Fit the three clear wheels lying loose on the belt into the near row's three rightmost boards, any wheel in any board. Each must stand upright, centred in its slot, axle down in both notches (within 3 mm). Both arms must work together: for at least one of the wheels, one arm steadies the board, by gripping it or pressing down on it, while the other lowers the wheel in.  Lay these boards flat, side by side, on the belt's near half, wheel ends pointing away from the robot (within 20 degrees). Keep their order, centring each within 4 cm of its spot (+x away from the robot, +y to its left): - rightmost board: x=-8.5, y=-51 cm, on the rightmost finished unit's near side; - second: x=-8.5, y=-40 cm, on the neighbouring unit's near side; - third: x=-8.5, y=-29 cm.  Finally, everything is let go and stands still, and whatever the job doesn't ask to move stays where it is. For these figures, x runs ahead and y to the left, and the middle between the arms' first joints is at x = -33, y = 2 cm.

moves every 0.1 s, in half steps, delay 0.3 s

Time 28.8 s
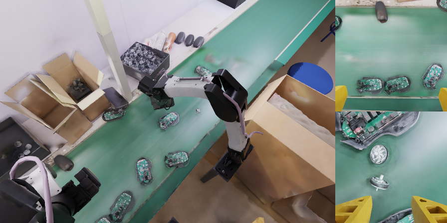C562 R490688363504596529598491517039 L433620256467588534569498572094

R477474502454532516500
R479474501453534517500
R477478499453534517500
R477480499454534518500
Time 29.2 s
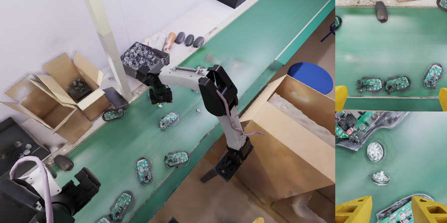C562 R490686364507600505600493504039 L433620256467588534569498572094

R474494502465526519500
R474504502477518516500
R477508499485512514500
R482504501490510510500
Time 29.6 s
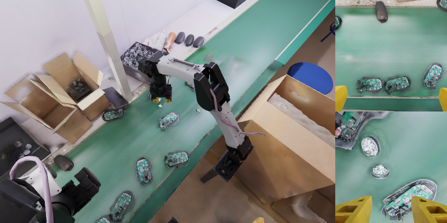C562 R489685364504599483599495491039 L433620256467588534569498572094

R484502504491510508500
R487500507494510508500
R487500510494508508500
R487502510497508508500
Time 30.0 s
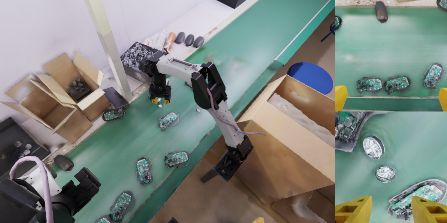C562 R488688363502598478599495489039 L433620256467588534569498572094

R488502511497508508500
R491496508497508508500
R494494505494508505500
R496494504494508505500
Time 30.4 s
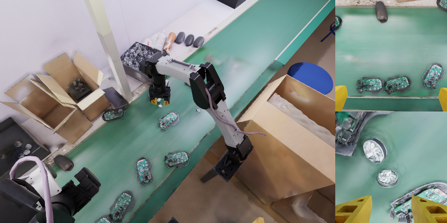C562 R487690364501598478599496488039 L433620256467588534569498572094

R494494505494508505500
R493492507496508507500
R493492507496508507500
R493490507496508507500
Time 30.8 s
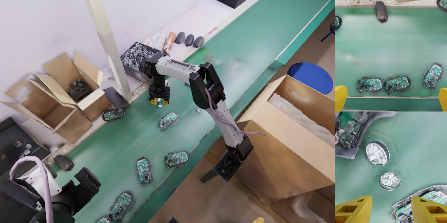C562 R487690364501597478599496488039 L433620256467588534569498572094

R494490505496508507500
R493490507497508506500
R494490505497508506500
R494490505497508506500
R494490505497506506500
R494490505497506506500
R496498507497506506500
R498508510496506507500
R500516508497506506500
R504520504494506503500
R506520500493506501500
R504518502494506503500
R504520502494506503500
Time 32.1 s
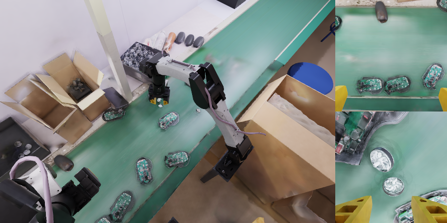C562 R486692365499598478599498487039 L433620256467588534569498572094

R506516500493506501500
R506512500493506501500
R504512499494506503500
R503508500494506503500
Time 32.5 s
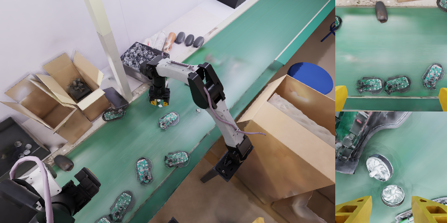C562 R486695365499598478599498487039 L433620256467588534569498572094

R503504500494506503500
R501500501494506503500
R501500501494506503500
R501500501494506503500
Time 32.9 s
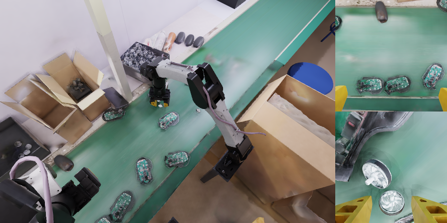C562 R487697365500598478599498487039 L433620256467588534569498572094

R501498501494506503500
R501498501494506503500
R500498503496504504500
R499498501496504504500
R499496499496504504500
R500496500496504504500
R500496500496504504500
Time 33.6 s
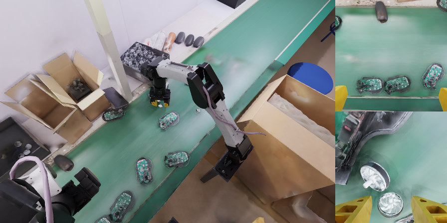C562 R487697365499597478599498487039 L433620256467588534569498572094

R500498500494504503495
R500496500496504504495
R499496499496504504492
R499496499496504504492
R499496499497504503492
R499496499497504503492
R500496500497504503492
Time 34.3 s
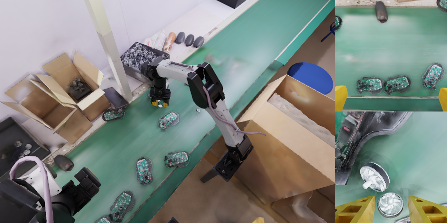C562 R487697365499597477599498486030 L433620256467588534569498572094

R500496500497504503494
R499496499497504503495
R500496500497504503495
R497482503500504506506
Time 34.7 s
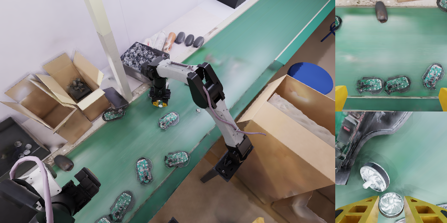C562 R487697365499597477599498486024 L433620256467588534569498572094

R494466505503502509500
R491442508507502513500
R487420512511502517500
R486404497511500517500
R486396480508498517500
R497414450504494513500
R507440422500490508500
R507456405500488508500
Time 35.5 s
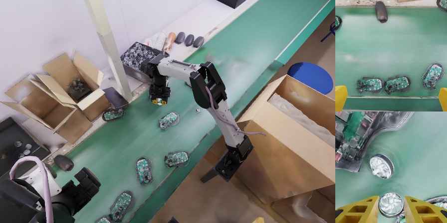C562 R486690366495598482599503486024 L433620256467588534569498572094

R498462428501492510500
R499458432501494510500
R502458429501494510500
R507460414500490508500
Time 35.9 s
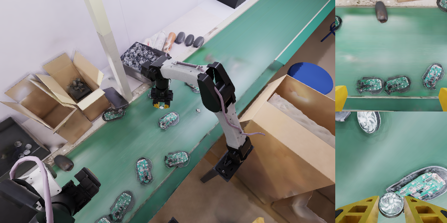C562 R489686354497598480600502493024 L433620256467588534569498572094

R501460434501492510500
R501462434500494508500
R504466428500494508500
R507466411500492508500
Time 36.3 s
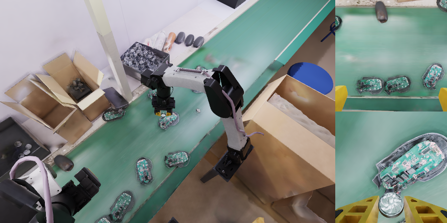C562 R491684342498598480600502499024 L433620256467588534569498572094

R501466431501494510500
R502466432500496508500
R506468428500494508500
R511470413498492507500
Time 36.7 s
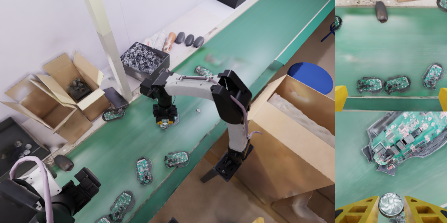C562 R493682331500598480600501505024 L433620256467588534569498572094

R503468434498496510500
R503470434498496510500
R507472425497496508500
R513472408497492506500
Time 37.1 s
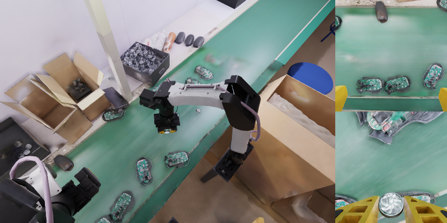C562 R495681319501598480599501511024 L433620256467588534569498572094

R506472431497496508500
R506474434497498508500
R509474425496496507500
R514474413497494506500
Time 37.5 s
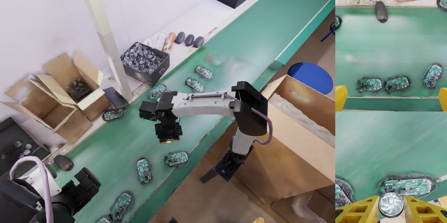C562 R497679308502598480598501517024 L433620256467588534569498572094

R509474431496496507500
R506490445496498507500
R503502453497500506500
R504506455496498504500
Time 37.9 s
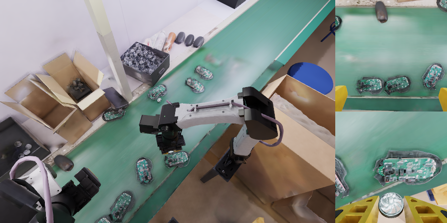C562 R499678297503598481597501523024 L433620256467588534569498572094

R501506475
R496506493496502504500
R497506500
R497508503
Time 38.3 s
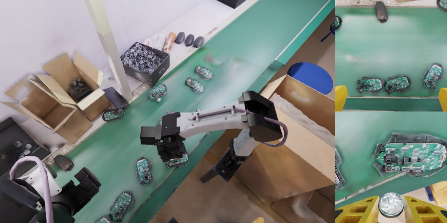C562 R499681292502598481597502525024 L433620256467588534569498572094

R499512501
R500510503
R500508503
R498508504
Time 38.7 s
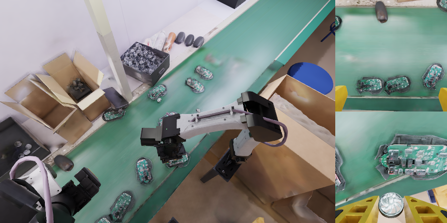C562 R499683292501598481597504525024 L433620256467588534569498572094

R498508504
R500504503
hold
hold
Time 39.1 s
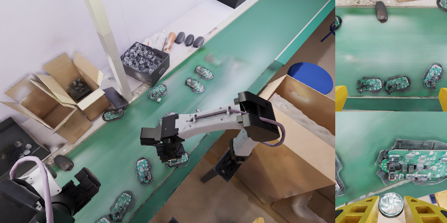C562 R498685293501598481597504525024 L433620256467588534569498572094

hold
R499504499
R496512498496502498500
R494520500
R494524500497500494500
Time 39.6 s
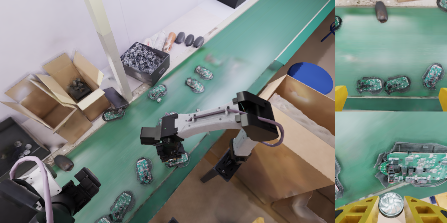C562 R498685293501598481597504525024 L433620256467588534569498572094

R497514500
R497512500
R494510500499500499500
R497508500
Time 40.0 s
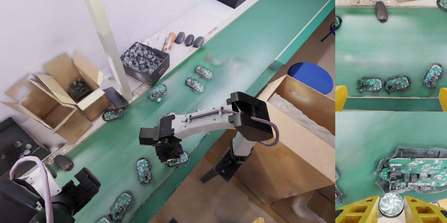C562 R498689293504598480597501524024 L433620256467588534569498572094

R500510500
R497510500499502499500
R500510500
R501512499499502496500
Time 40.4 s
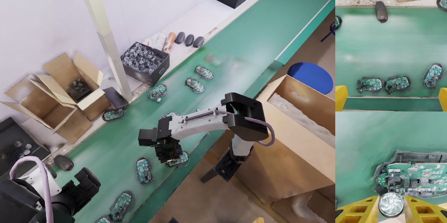C562 R498691293505598480597500525024 L433620256467588534569498572094

R500508500
R500506500
hold
hold
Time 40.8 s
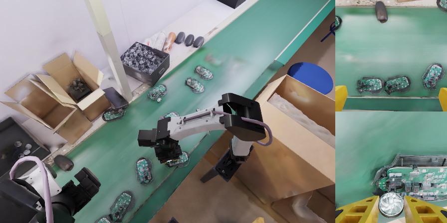C562 R498693293507598480597498525024 L433620256467588534569498572094

hold
R501500501
R500500503
R500502503
R500502500500502497500
R501504501
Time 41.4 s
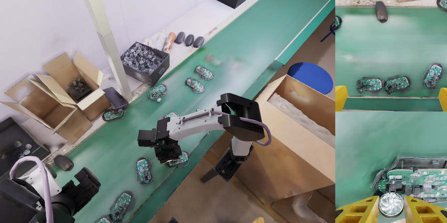C562 R497693294507598480597499524024 L433620256467588534569498572094

R503506500500500497500
R503506500500500497500
R503508500500500494500
R504510499
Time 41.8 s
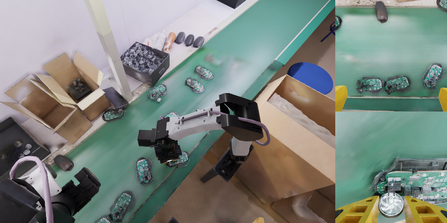C562 R498694294508598479597497524024 L433620256467588534569498572094

R503508500500500494500
R503506500
R503506500
R500504500500500497500
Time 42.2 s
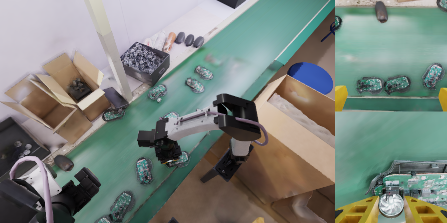C562 R498695294509597479597496524024 L433620256467588534569498572094

R497500500500500500500
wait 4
R497496500500500500514
R496494501501500501507
R490482501501500507500
R486472502502500511500
R480456502502500520500
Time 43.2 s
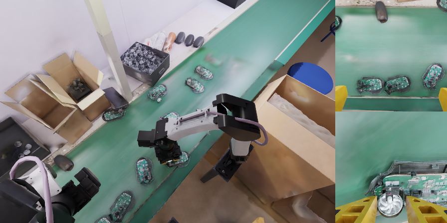C562 R498695293509597479597496524034 L433620256467588534569498572094

R474438502502500526500
R498430504514500520500
R525434509522500512500
R545438513532502505500
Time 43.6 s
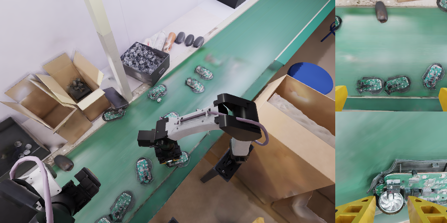C562 R497692294506598479597500524031 L433620256467588534569498572094

R555444514537504501500
R535462514530460505500
R515476513520416509500
R505488511513376507500
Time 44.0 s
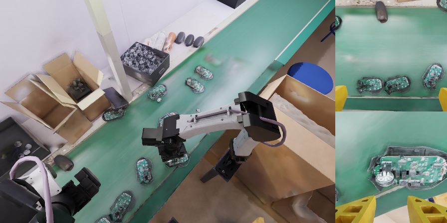C562 R503683294503599489597499524031 L433620256467588534569498572094

R505488506508356506500
R506488503505344506500
R506488500505340506500
R506488500503338506500
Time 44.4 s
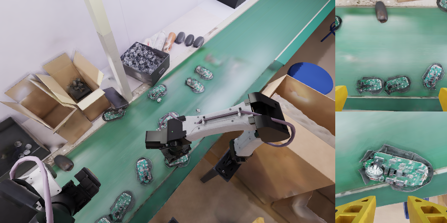C562 R504682296504600496577500564031 L433620256467588534569498572094

R506488500503336506500
R500502500503380506500
R497514500504424504500
R497520500504460504500
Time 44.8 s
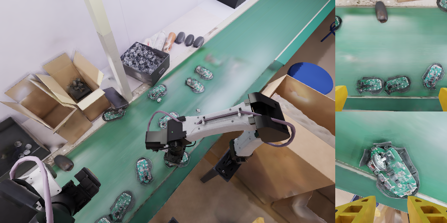C562 R504682295504600497512502599031 L433620256467588534569498572094

R496522498504478502500
R500520497503488500500
R500518497503492500500
R500516497503494500500
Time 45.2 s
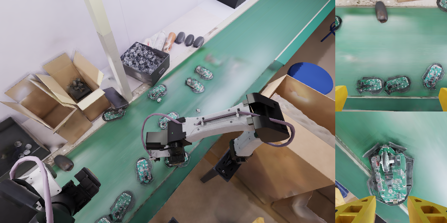C562 R503685296503600498483502598031 L433620256467588534569498572094

R497516497503494500500
R497516497
R500510497
R503504497
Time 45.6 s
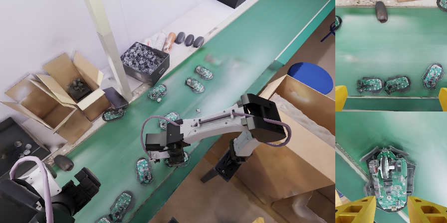C562 R503688296504600498481503598031 L433620256467588534569498572094

hold
hold
hold
hold
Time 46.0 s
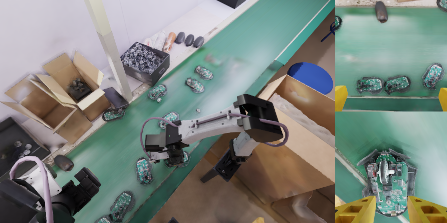C562 R503690296504600498480503598031 L433620256467588534569498572094

hold
R497496500
R497496500
R497496500
R497496500
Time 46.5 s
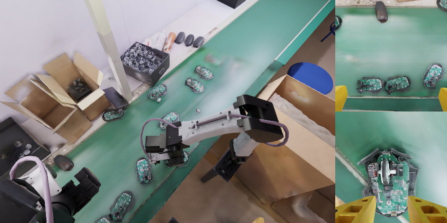C562 R503690295504600499479502598031 L433620256467588534569498572094

R499496499
R499496499
hold
R496500498500500503540
R496502498500500503540
R496506496500500500536
R499508496500500500518
R496514496500500500509
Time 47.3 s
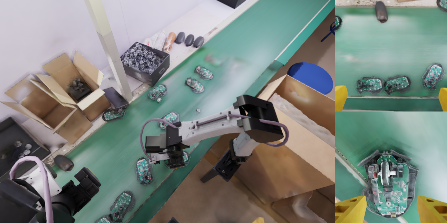C562 R502690295503600499479501598070 L433620256467588534569498572094

R499520496
R502530496
R506534497500500494500
R508530500499500493500
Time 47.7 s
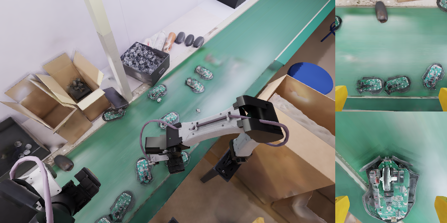C562 R501691294500600500478501597087 L433620256467588534569498572094

R508526500500502494500
R506524500
R507526502
R507524502
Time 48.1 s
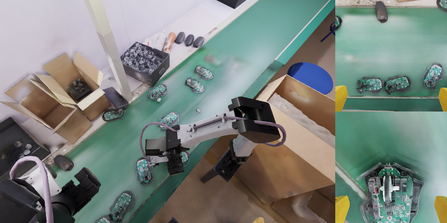C562 R501694294501600500477501597087 L433620256467588534569498572094

R507524502
R506522500
R506518500
R507514502
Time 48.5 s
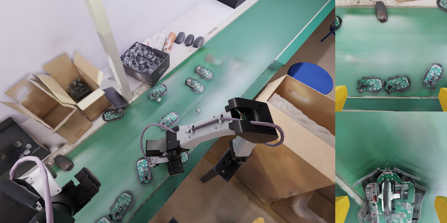C562 R501697294501600500477501597087 L433620256467588534569498572094

R507512502
R506510500
R506510500
R506510500
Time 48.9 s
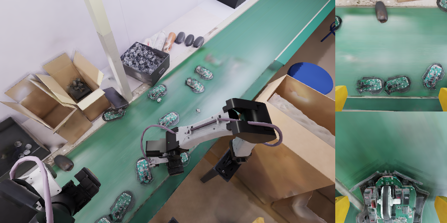C562 R501698294501600500477501597087 L433620256467588534569498572094

R506510500
R506510500
R506510500
R506510500
R504508502
R503504500
R503504500
R503504500
R503504500
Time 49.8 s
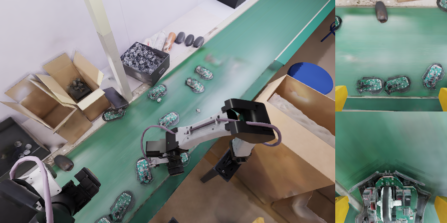C562 R502699294502600500477501597087 L433620256467588534569498572094

R503504500
R503504500
R503504500
R503504500
R503504500
R503504500
R501500501500500500495
R499494501499500501495
R500494500499500501492
R500494500499500501492
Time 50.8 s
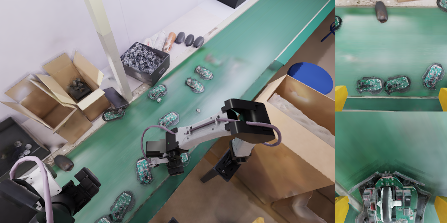C562 R501699294502600500478500597086 L433620256467588534569498572094

R500494500499500501492
R500494500499500501492
R500494500499500501492
R500494500499500501492
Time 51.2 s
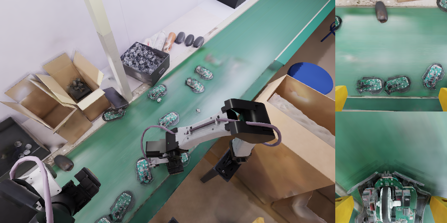C562 R501699294502600500478500597076 L433620256467588534569498572094

R497474500499500501492
R494452500499500501492
R494424511498502504492
R481398521500504514495
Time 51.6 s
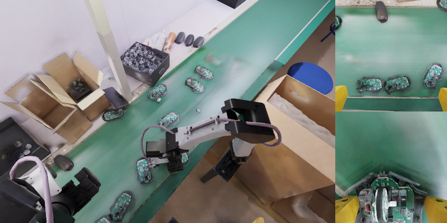C562 R502699294503600500478500597066 L433620256467588534569498572094

R485410542499510520495
R501438559499514520506
R522462570501516513500
R524476549500508508500
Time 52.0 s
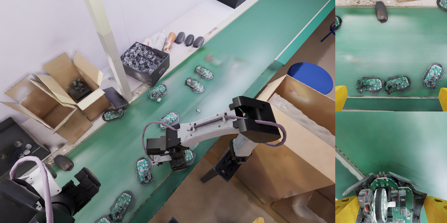C562 R506690297507600500481501598065 L433620256467588534569498572094

R531484548500508506500
R536486556500510506500
R545486568500514506500
R531486550501508507500
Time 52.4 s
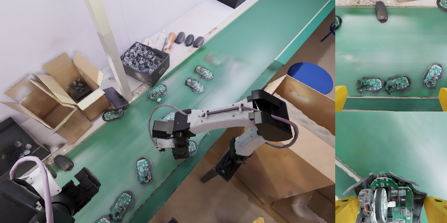C562 R510687306504600500491501600066 L433620256467588534569498572094

R532486549501506507500
R538488555501508504500
R545488568501510504500
R534488551501506504500
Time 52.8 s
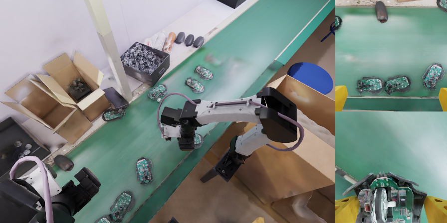C562 R517687316503600499500501600066 L433620256467588534569498572094

R534488551503504506500
R539488556503506506500
R547488568503510506500
R534488551503506506500
